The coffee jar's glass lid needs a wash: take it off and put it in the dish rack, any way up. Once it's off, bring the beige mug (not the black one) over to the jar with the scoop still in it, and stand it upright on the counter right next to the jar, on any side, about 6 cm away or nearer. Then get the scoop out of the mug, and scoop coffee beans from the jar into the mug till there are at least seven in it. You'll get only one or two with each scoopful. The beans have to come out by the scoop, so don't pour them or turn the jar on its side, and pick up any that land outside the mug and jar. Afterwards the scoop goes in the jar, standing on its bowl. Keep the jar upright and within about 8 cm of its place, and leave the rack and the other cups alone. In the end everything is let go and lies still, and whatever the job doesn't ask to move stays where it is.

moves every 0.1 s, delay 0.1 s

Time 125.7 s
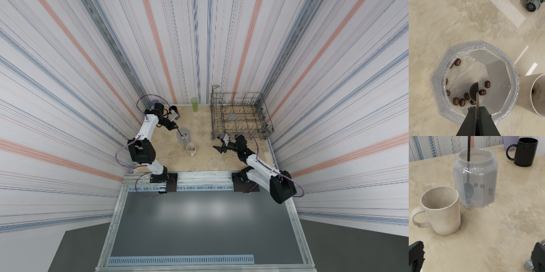C560 R518696348413527542544501590080 L448692377552583518565475428002

L510503492500504503498
L507503492500503503498
L505503492500502503498
L503503493500502503498
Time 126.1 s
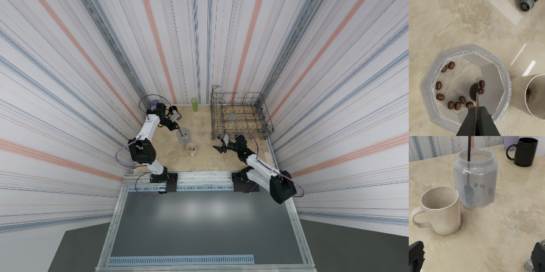C560 R518696348413527542544501590080 L451692376553583517562475426002

L502503494500501503498
L502503494500501503498
L501503494500501503498
L501503494500501503498
L501503495500501503498
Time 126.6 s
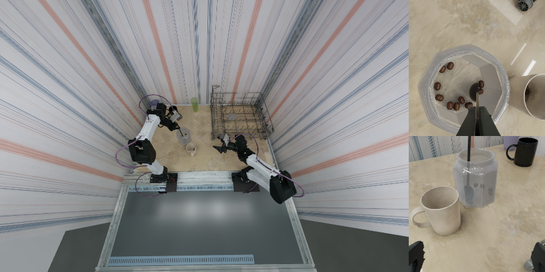C560 R518696348413527542544501590080 L451692375553583517562476425002

L500503496
L499503497
L498504497
L498504497
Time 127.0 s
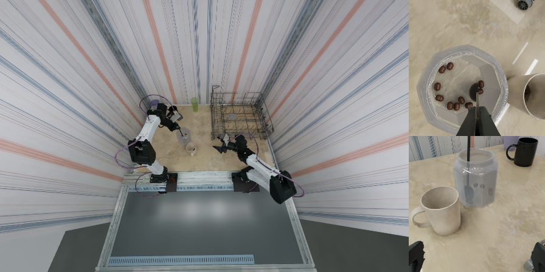C560 R518696348413527542544501590080 L452692375552583517561477424002

L499503496
L500503496
L502502494498501502498
L503501493498501501498
L503498492499501501498
L503495491500501500498
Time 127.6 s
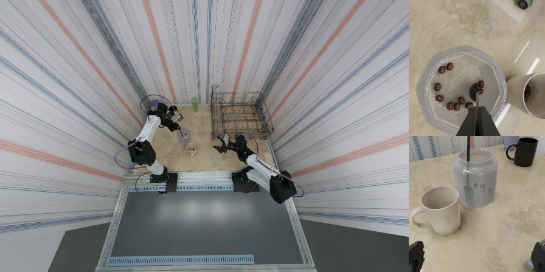C560 R518696348413527542544501590080 L452692374551584518561479423002

L502492491501501500498
L501489491502500499498
L499487495503499499498
L498485499503499498498
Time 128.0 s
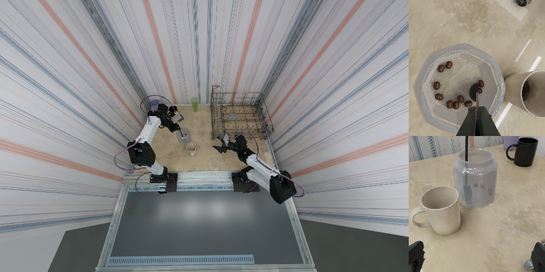C560 R518696348413527542544501590080 L453691373550584518560480423002

L497483503504498498498
L495481506504498498498
L495481506504498498498
L497480505504498498498
L495480507502498496498
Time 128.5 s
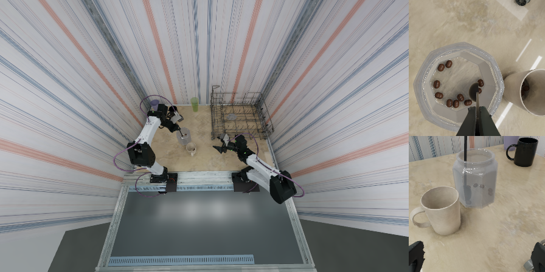C560 R518696348413527542544501590080 L452691373550585518561481423002

L492479509500498494498
L487478516498497492498
L485481523495496489498
L486485526496496490498
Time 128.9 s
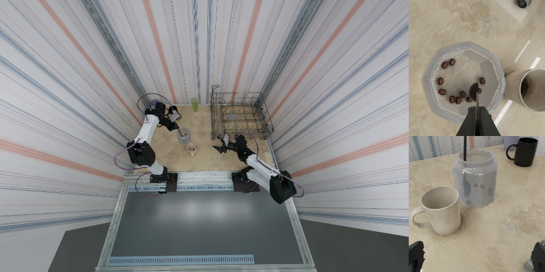C560 R518696348413527542544501590080 L449688376551584517563477425002

L488486524498497491498
L494485515501499492498
L498485510502499493498
L500486507503500494498
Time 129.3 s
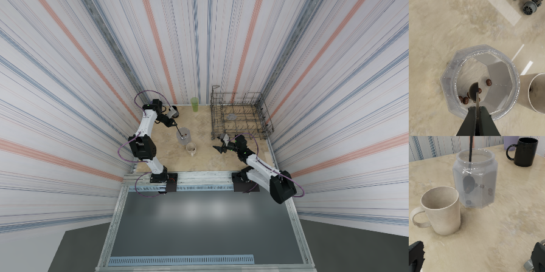C560 R518696348413527542544501590080 L446688380554583515564472428002

L500487508503500495498
L500487508503499495498
L500487509503499495498
L499490507503499496498
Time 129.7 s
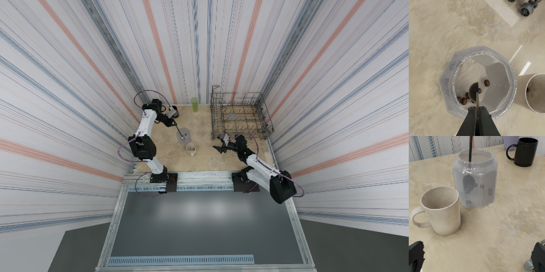C560 R518696348413527542544501590080 L446686380555582515563471428002

L499494505501500497498
L500498502
hold
hold
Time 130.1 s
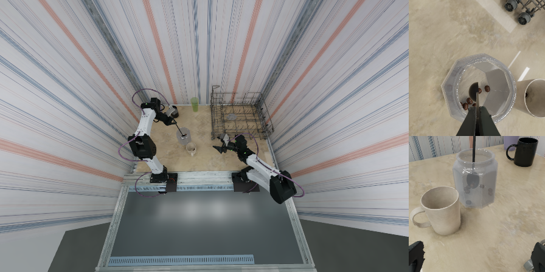C560 R518696348413527542544501590080 L446684382558580517562470428002

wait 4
L499497500499497499498
L498495501498494497498
L494489502496489494498
L490484503494484491498
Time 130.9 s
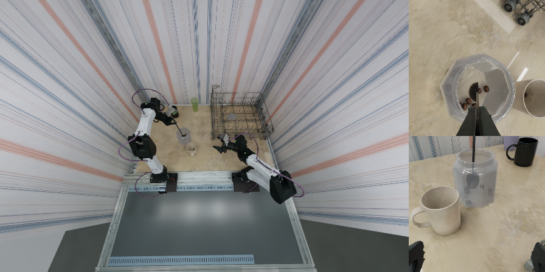C560 R518696348413527542544501590080 L445684382558579517563469429002

L488480504493481490498
L488478503493479489498
L489478501493479489498
L489477500493478488498
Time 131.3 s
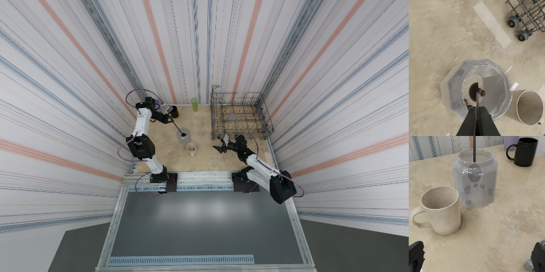C560 R518696348413527542544501590080 L441680384561576523571460442002

L489472497495478489498
L490468495498477490498
L492463490501477492498
L493463487503477493498
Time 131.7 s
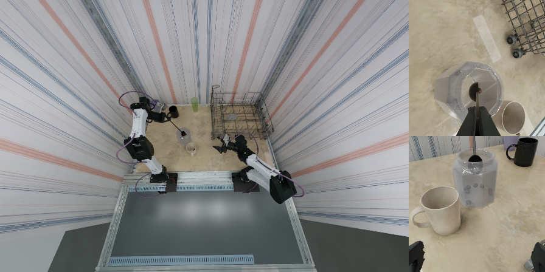C560 R518696348413527542544501590080 L436675383563572530577449462002

L495465483504478494498
L496467482505478495498
L503472477506485496498
L509477473506492498498
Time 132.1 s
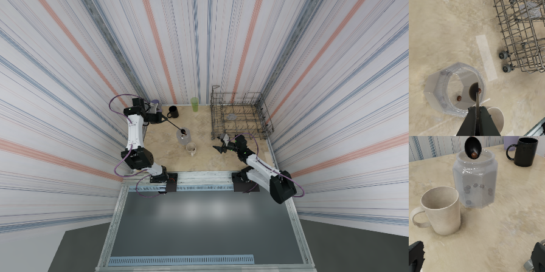C560 R518696348413527542544501590080 L435665376559568543580445476002

L517487470505503499498
L524495467504511500498
L529506466503515500498
L533511465503518501498
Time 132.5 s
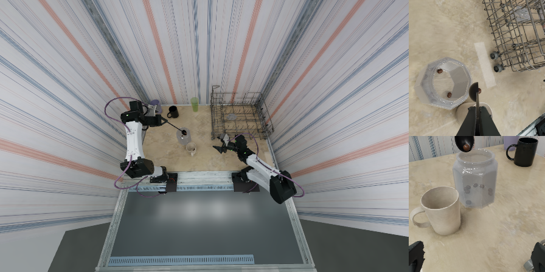C560 R518696348413527542544501590080 L438661368561565546579445474002

L532519468505516502498
L530525473506515503498
L525529480508510506498
L520526490511506509498
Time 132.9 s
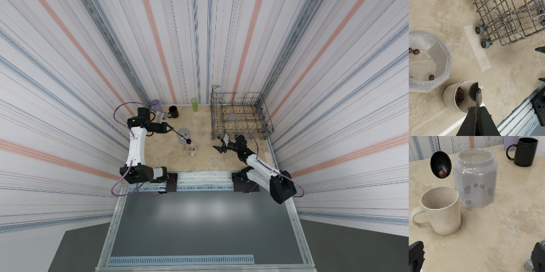C560 R518696348413527542544501590080 L448669357567566533574444463002

L514523497514501513498
L510521501515497516498
L508515502515494517498
L507510503515492518498
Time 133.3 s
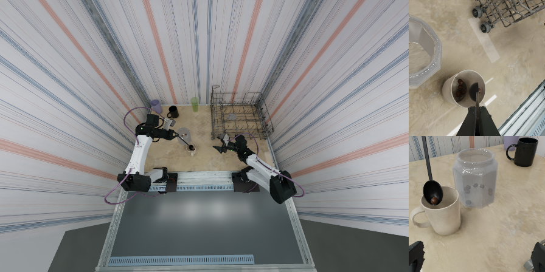C560 R518696348413527542544501590080 L455677351563571532575454453002

L507503504516491517498
L507500504516490517498
L508498504517490517498
L508497504518489516498
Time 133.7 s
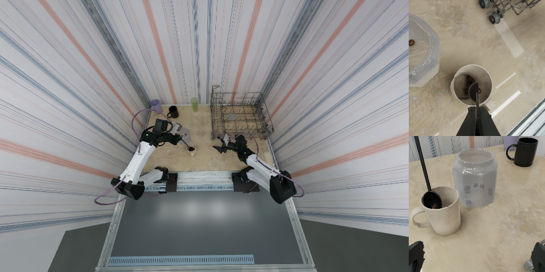C560 R518696348413527542544501590080 L461680346551577537580473447002

L508497503518489515498
L507496503518489514498
L507494504517489513498
L507493504517489512498
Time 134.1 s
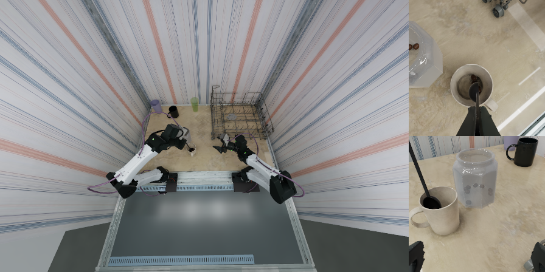C560 R518696348413527542544501590080 L468681341539580544581492442002

L507492504516489511498
L508489503515490510498
L506484502513492507498
L505481501511494505498
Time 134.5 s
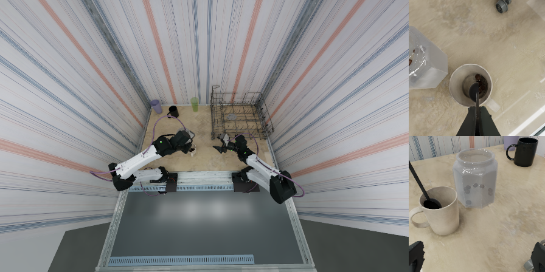C560 R518696348413527542544501590080 L474681337528581552580510441002

L499474503507495501498
L496468505504496497498
L490461508500496492498
L487458510497497488498
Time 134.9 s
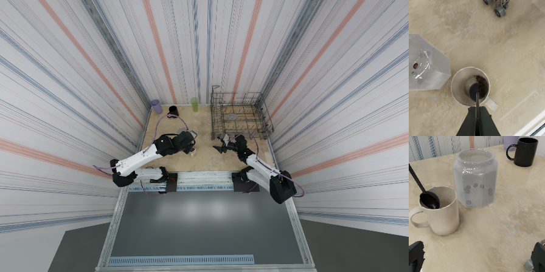C560 R518696348413527542544501590080 L475675336528580553580511440002

L481460517496495486498
L479464520495494485498
L476469524495492485498
L475471527496491485498
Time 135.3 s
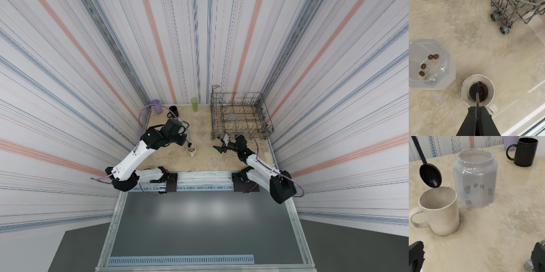C560 R518696348413527542544501590080 L467663343534579551586496450002

L474475533498489488498
L474478537500489490498
L476483543502489494498
L476487547504489497498
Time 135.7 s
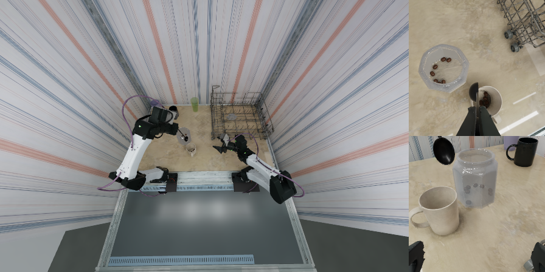C560 R518696348413527542544501590080 L456656355534578552592483465002

L481492545506494499498
L484494542507498500498
L491498533508508501498
L498500528510515501498
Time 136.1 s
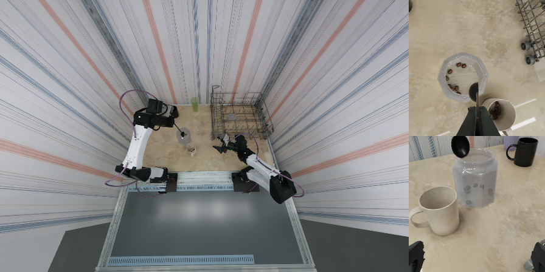C560 R518696348413527542544501590080 L449658366530580551595481474002

L502504522510521501498
L504509519510523502498
L504517518508524502498
L504521517506524503498
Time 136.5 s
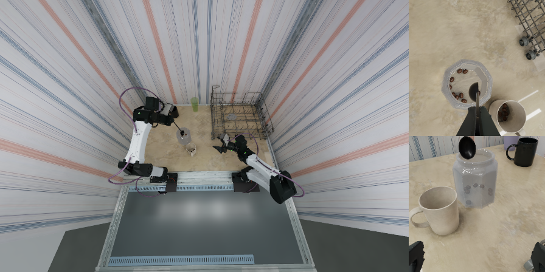C560 R518696348413527542544501590080 L448661370539579547589482458002

L505522517506523502498
L505522515507522502498
L505524512507521501498
L505525512507519501498
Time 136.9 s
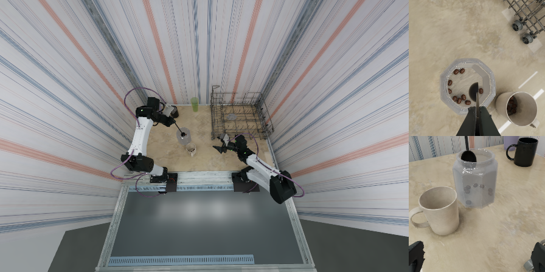C560 R518696348413527542544501590080 L448669373547580537578482440002

L505527510506517500498
L506530508506515500498
L505531506505513499498
L505530505505511499498
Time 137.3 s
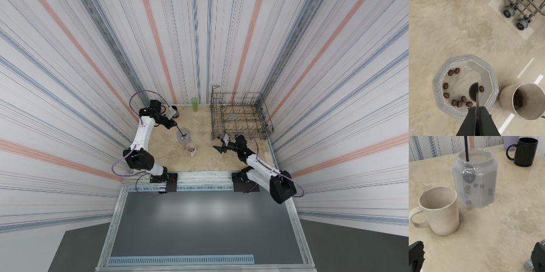C560 R518696348413527542544501590080 L450678373553580529567482428002

L503524506504508499498
L502519506503506500498
L501511507504503500498
L501507506504502500498
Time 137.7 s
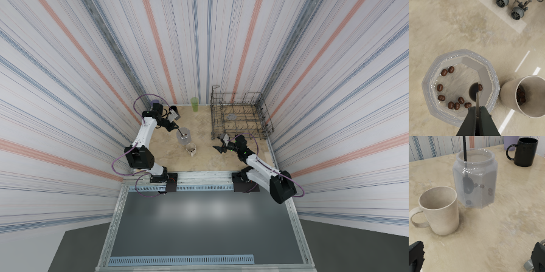C560 R518696348413527542544501590080 L450685372555580524561481423002

L500505505503501500498
L500504505503500500498
L500504505
L500504505
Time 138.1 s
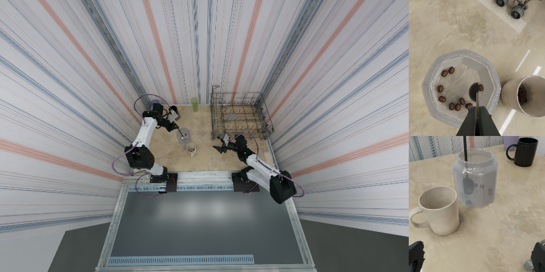C560 R518696348413527542544501590080 L451685372555580524560481422002

L500503505
L500501504
L500500502
hold
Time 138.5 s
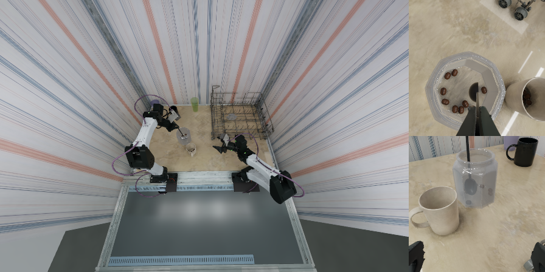C560 R518696348413527542544501590080 L451686374556579525560483422002

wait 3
L499501500
L499503501498499500498
L498507503497499500498
L497512506495499500498
L497516508494499500498
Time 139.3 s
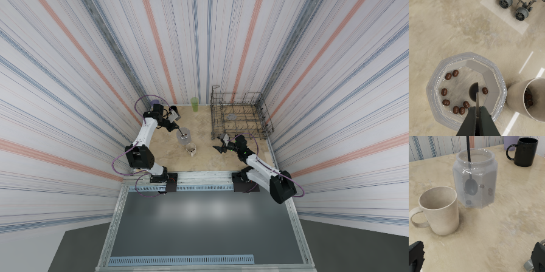C560 R518696348413527542544501590080 L451687374555579525560483422002

L498517509494499500498
L499512508495500500498
L500509507496500500498
L502505503
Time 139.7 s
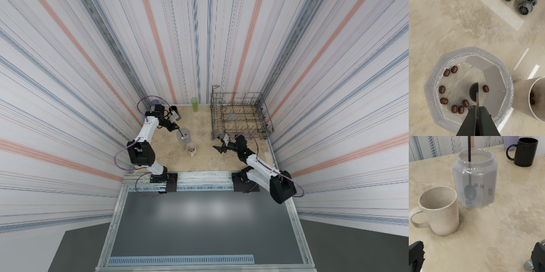C560 R518696348413527542544501590080 L450692376556580521561478424002

L503505500498501501498
L505504497498502501498
L507504494498503501498
L508504492498503501498
L510504490498503501498
L510504489498504501498
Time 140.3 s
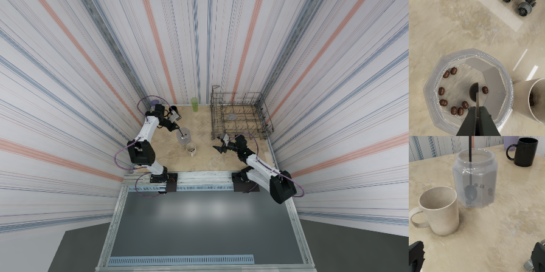C560 R518696348413527542544501590080 L451692376557580520560477423002

L508505489498503501498
L505504490497502502498
L504504490497502502498
L504504491497502502498
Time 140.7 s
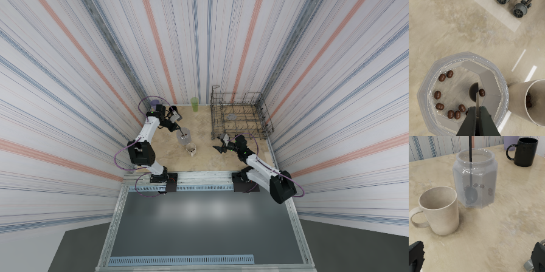C560 R518696348413527542544501590080 L452692375558579520558477422002

L503504491497502502498
L503504491497502502498
L502504492497501502498
L500504494498500502498
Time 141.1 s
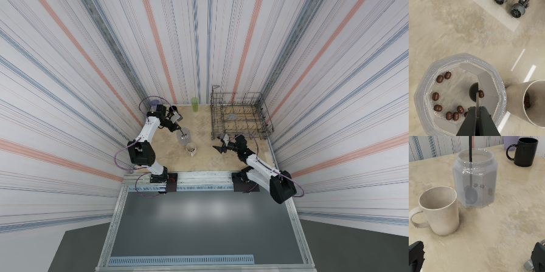C560 R518696348413527542544501590080 L453692375558579519557477421002

L499504495
L498504496
L498504497
L498504497
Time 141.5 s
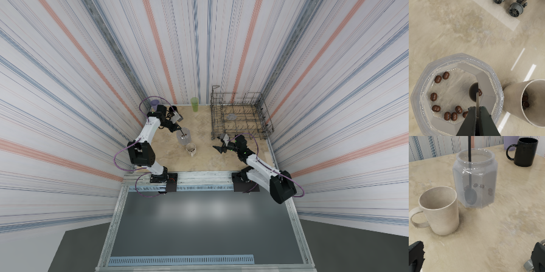C560 R518696348413527542544501590080 L454692374558579519557477421002

L498503497
L498503498
L498503498
L498503498
L499503497
L500502496
L501500495499501501498
L502498495
L502495494501501501498
L502493493502501500498
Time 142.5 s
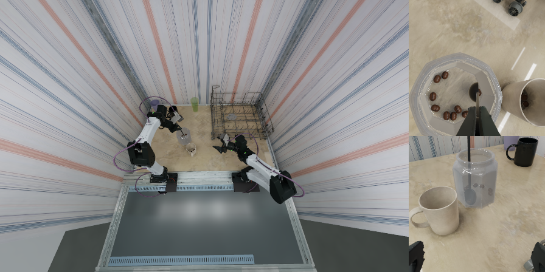C560 R518696348413527542544501590080 L454692373557580519557478421002

L501490493
L499488494503500499498
L497486498504499499498
L494484500505498498498
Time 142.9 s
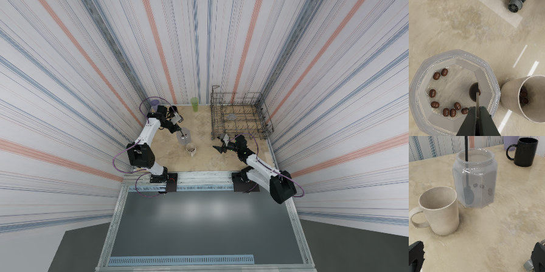C560 R518696348413527542544501590080 L454691372555581519557480420002

L493482502505497498498
L493481504506497496498
L494481504505498496498
L496481503505498495498
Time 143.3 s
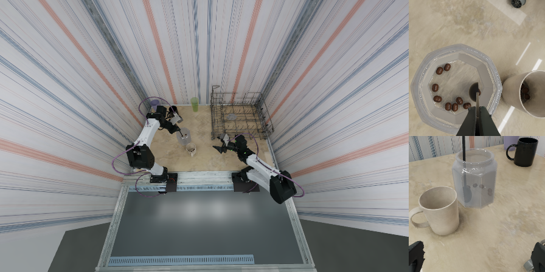C560 R518696348413527542544501590080 L452691371553582520559481422002

L497480506503501494498
L496479508500502493498
L493476518496503492498
L493477528494504490498
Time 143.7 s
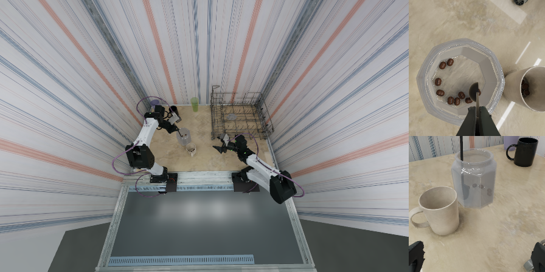C560 R518696348413527542544501590080 L449689372553583518560479423002

L493481532496503490498
L494481531500503491498
L499480522504502491498
L503480517506502491498
